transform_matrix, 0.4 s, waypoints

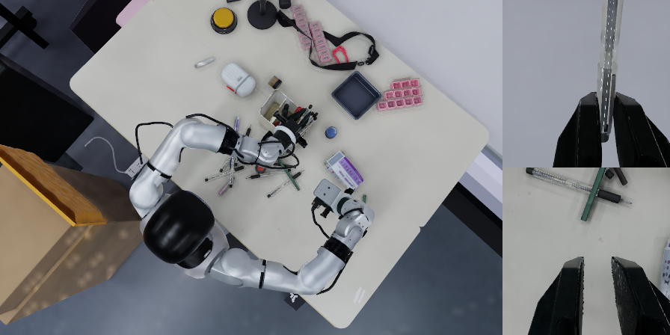R 295 -208 133, -4 53 -85, 100 7 -1, 16. L 429 -35 219, 93 -2 -37, 1 100 -3, 9. Camera 138 -98 1328, 8 8 -99, 63 -77 -1
right matrix: -0.054 0.998 -0.042 0.295 0.848 0.069 0.526 -0.208 0.527 -0.007 -0.850 0.133; gripper: 0.016
left matrix: -0.367 0.013 0.930 0.429 -0.027 0.999 -0.024 -0.035 -0.930 -0.034 -0.367 0.219; gripper: 0.009

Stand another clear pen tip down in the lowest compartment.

right matrix: -0.052 0.998 -0.042 0.296 0.848 0.067 0.525 -0.208 0.527 -0.008 -0.850 0.133
left matrix: -0.311 0.012 0.950 0.428 -0.022 1.000 -0.020 -0.032 -0.950 -0.027 -0.311 0.180; gripper: 0.000
